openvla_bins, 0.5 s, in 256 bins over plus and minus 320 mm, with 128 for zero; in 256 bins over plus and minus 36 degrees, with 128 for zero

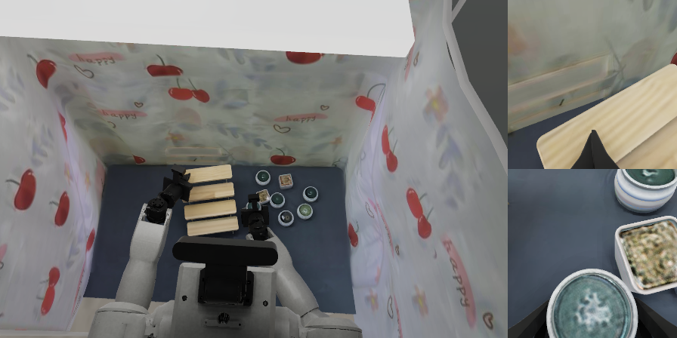R -1 164 1534, -9 -35 93, 99 -10 6, 64. L -240 27 1361, 35 -52 78, 91 37 -16, 0. Camera 1486, 1 -41 -91

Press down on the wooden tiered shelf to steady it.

128 129 109 128 127 129 65 128 128 128 127 127 126 0
